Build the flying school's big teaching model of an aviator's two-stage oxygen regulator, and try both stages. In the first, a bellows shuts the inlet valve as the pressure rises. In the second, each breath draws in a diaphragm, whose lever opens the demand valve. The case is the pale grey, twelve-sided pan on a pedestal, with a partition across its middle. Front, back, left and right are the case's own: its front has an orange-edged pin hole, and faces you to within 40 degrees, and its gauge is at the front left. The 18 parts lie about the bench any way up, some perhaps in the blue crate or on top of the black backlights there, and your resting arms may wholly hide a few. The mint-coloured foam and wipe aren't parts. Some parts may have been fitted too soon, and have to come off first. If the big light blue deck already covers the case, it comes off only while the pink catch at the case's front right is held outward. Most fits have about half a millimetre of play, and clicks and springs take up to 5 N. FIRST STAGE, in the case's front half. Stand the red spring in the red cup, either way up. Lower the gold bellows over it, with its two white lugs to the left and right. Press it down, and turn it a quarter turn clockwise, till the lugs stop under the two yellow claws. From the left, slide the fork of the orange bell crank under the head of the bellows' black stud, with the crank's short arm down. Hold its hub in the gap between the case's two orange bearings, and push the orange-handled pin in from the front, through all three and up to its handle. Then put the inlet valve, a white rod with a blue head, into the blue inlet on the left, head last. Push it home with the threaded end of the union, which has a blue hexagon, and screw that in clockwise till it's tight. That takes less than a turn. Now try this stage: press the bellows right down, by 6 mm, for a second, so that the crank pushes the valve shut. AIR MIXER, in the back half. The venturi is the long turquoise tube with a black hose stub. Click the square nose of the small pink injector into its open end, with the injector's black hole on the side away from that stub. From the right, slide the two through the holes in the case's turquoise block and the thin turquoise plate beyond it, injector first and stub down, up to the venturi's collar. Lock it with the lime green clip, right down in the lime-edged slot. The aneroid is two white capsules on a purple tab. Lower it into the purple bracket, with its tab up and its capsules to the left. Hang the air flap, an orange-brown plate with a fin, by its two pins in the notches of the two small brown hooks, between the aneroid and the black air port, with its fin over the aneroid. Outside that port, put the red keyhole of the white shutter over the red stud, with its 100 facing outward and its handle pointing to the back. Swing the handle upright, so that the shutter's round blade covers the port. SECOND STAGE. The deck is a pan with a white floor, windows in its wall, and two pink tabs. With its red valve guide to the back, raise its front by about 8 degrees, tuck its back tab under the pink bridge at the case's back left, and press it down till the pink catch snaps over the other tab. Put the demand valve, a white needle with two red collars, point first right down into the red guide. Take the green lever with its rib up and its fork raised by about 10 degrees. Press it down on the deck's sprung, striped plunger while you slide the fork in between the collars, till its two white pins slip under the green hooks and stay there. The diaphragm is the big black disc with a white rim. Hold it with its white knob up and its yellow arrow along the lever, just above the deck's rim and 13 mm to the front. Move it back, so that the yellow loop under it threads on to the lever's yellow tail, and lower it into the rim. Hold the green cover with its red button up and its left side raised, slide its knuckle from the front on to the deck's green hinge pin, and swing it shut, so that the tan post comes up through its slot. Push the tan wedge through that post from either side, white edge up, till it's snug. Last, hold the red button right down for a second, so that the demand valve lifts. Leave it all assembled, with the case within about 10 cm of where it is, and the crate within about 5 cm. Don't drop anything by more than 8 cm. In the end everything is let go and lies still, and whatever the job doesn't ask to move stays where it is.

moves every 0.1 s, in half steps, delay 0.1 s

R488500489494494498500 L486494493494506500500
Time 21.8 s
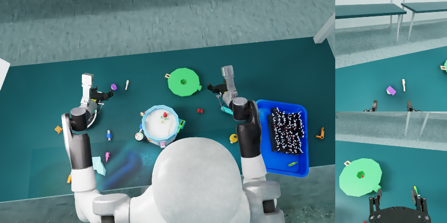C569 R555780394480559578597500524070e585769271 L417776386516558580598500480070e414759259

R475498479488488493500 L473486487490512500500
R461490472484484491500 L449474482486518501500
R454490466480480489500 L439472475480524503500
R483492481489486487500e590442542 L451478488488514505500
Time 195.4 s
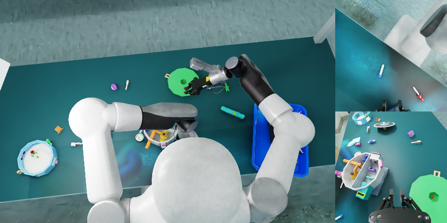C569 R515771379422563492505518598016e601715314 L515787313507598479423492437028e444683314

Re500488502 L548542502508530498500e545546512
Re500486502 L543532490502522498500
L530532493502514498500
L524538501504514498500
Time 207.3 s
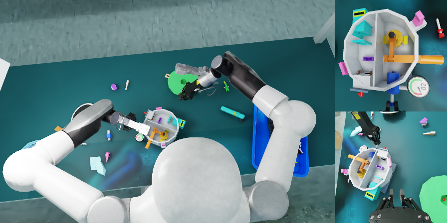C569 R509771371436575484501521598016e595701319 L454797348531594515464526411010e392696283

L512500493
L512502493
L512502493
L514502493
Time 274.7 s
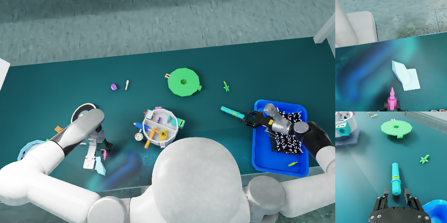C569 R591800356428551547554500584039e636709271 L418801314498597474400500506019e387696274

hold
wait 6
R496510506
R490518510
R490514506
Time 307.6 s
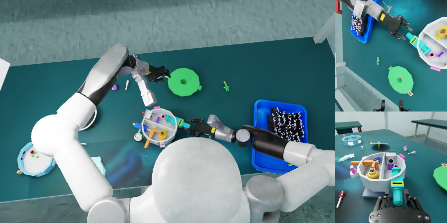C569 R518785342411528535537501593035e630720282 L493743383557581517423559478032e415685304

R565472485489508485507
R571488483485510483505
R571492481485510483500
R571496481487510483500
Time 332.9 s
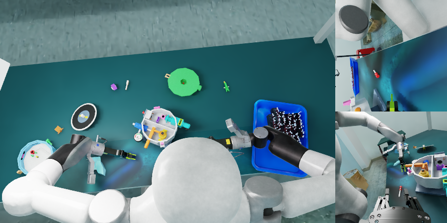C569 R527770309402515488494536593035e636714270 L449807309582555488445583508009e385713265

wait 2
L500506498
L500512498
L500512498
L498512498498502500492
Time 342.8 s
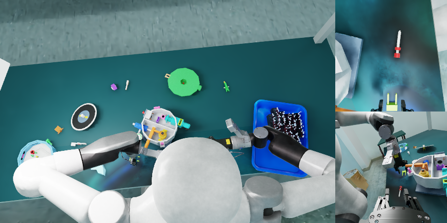C569 R527770309402515488494536593035e636714270 L455809308498600500485500401042e391713279

L500514498
L500514500
L500516498
L500516498
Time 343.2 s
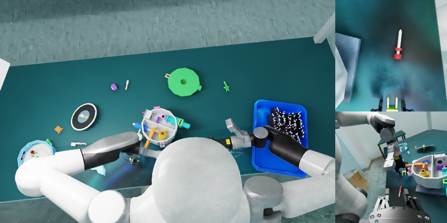C569 R527770309402515488494536593035e636714270 L455812308498600500485500401042e391714279

L500514498
L500508500500500498460
L500502500500500498460
L498500500500500500471
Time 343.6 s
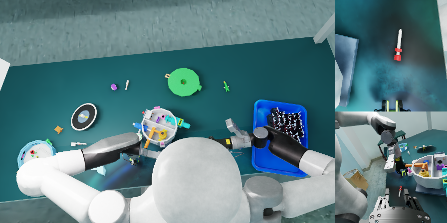C569 R527770309402515488494536593035e636714270 L455814308498600500484500401027e392716279

L500500500500500500477
L500500500500500500477
L500500500500500500477
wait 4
R498496506510496500486 L500476500
R498494510518492501486 L500452500
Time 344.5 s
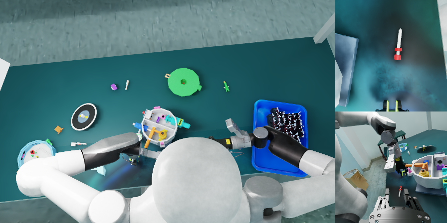C569 R527770309402515488494536593035e636714270 L455814308498600500484500401024e392716279

R495490516522492501491 L498434506502506498490
R495492516524492499500 L494428508504512496490
R495492512518494501500 L494446508506510498490
R495490516522490501500 L488448505508520496490
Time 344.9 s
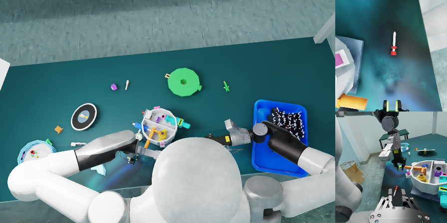C569 R526769311403518485488521597021e635715271 L454802308500600501479501402024e388708275

R495490518532486499500 L484438501508532492490
R493486524536486502500 L478430505510534492490
R493486522534486502500 L480430507510534492490
R493486522534488500500 L482430509510534492490
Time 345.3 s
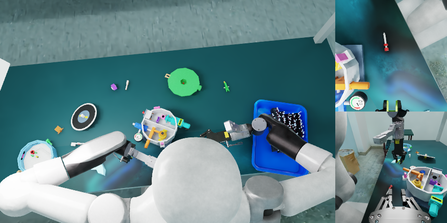C569 R525767314405522480479499598021e634717274 L451789308506600506457508410024e384702265

R493486522536486500500 L481432511512534493490
R493486524536486502500 L485436511512534493490
R493486524536486502500 L488440509512532493490
R495486522534486500500 L496448510512532493490
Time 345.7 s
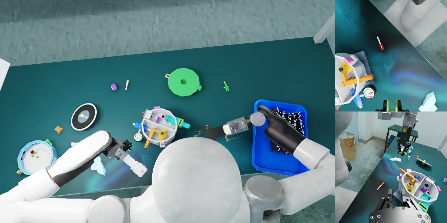C569 R525765318407528476469474591021e633718277 L449776310514599510435517426024e381700252

R495484522534486500500 L500454510512534493490
R493486522536486502500 L506460510510536492490
R493486522536486502500 L505464514510534492490
R493486522534486502500 L511470515510534492490
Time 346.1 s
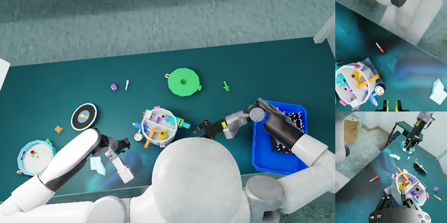C569 R524763322410535474460452578021e631718280 L449767311523597512419526448024e381699246

R493484524534486502500 L515474515510532492490
R493484524534488502500 L521480515510534492490
R491484524536488502500 L525482515510536492490
R491486522536486500500 L527486515510536492490
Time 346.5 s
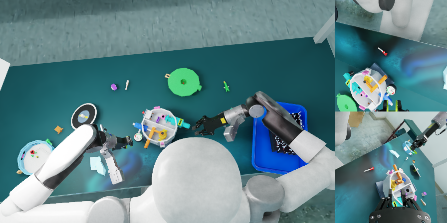C569 R523761327412541475453435559021e630719283 L453763314531594512410534472024e381699247

R491486520534486500500 L529490517510534492490
R487488519532486501500e487516513 L533494516508534492490
R481492517532486501500e485520513 L535498514508536492490
R466508502518492501500 L535500514508536492490
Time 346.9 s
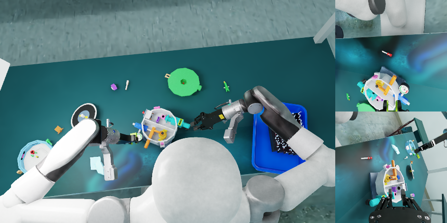C569 R521759331415548478447423535021e628721286 L459761317540591509408540500024e381698253

R454518492506496502500 L535500514508536492490
R468512491 L537502512508536492490
R488504493 L539502512508536490490
L539504512508536490490
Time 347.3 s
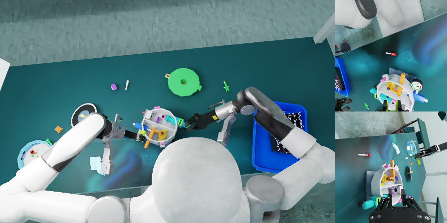C569 R515761331415549478447421529021e625724288 L467761320547588504414544527024e383698261

L540504510508536492490
L542504508508536492490
L544506510508536492490
L544508508508536492490
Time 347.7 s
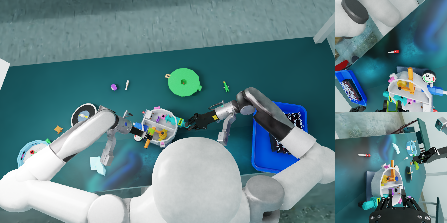C569 R515761330415549478447421529021e625724288 L475762322552586497428545552024e386701270

L546506506508536490490e522508549
L548508504506536490490e526500549
L544508508508536494490
L548510506508536492490
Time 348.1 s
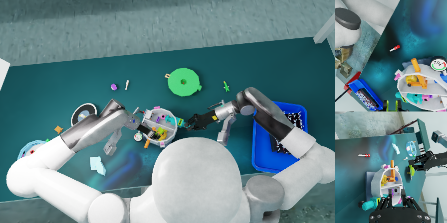C569 R515761330415549478447421529021e625724288 L484763324555583488447545572024e390703280

L550510504508536490490
L548512504508536492490e538472552
L542510504508532494490e538464548
L522506505506520498490
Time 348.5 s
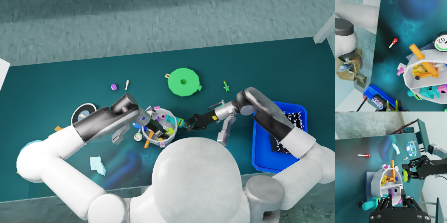C569 R515761330415549478447421529021e625724288 L494766325556580479471542586024e397702290

L520506503504518496490
L522506505504518496490
L522506503504516498490
L518504501504514498490e521484519
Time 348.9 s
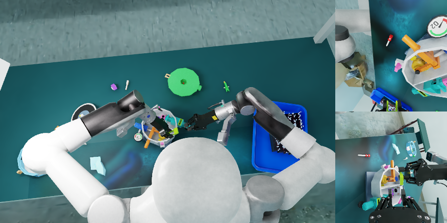C569 R515761330415549478447421529021e625724288 L498767326554580475484539591024e402699296

L512502501502510498490e515484515
L510502502502508498490
L512504503502510498490
L514504501502512498490
